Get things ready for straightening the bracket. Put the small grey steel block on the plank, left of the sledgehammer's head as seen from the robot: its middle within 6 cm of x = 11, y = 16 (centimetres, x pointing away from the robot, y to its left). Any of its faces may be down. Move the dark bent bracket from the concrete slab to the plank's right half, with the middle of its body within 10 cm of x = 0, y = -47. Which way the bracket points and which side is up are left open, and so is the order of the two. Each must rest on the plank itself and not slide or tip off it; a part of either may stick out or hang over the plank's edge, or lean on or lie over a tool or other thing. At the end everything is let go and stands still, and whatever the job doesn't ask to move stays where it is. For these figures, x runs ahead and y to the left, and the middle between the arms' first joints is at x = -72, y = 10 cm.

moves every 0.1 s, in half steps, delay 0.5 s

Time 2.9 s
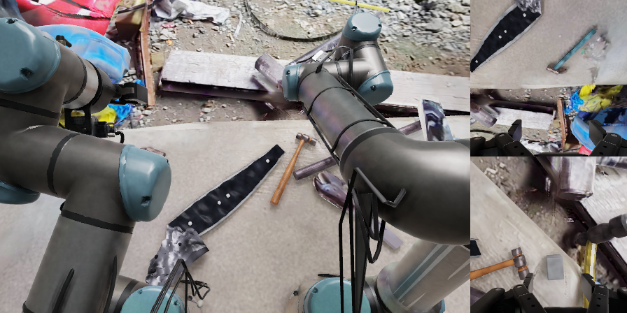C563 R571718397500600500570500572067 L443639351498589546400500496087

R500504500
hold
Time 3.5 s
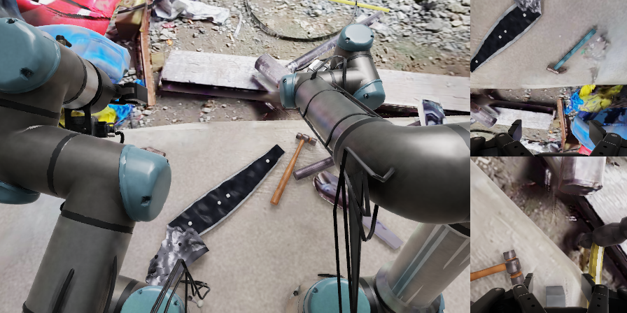C563 R571723397500600500569500572067 L443639351498589546400500496087

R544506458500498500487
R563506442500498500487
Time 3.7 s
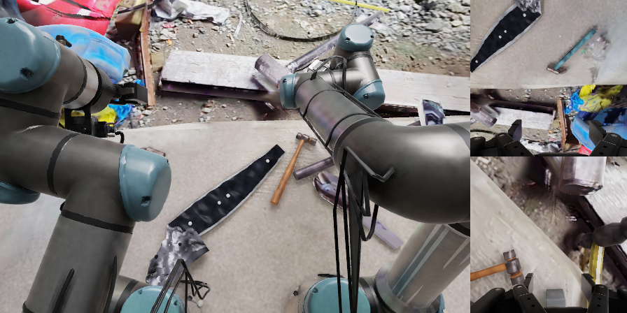C563 R571723397500600500569500572067 L443639351498589546400500496087

R565522439500498500485
R561536442500498500487
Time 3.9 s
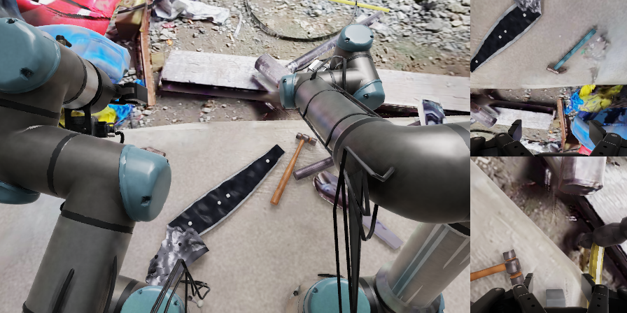C563 R571723397500600500569500572067 L443639351498589546400500496087

R544548458502500500492
R528554474
